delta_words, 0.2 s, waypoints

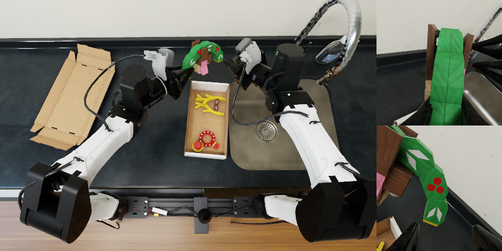R 130 548 360, -60 39 70, 64 -28 71, 49. L -7 548 325, 77 19 62, 64 -37 -68, 23. Camera 780, -1 96 26, 100 1 0

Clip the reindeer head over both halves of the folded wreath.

R left 4 down 1 ccw 1 close 1 L down 7 tipnear 1 close 10
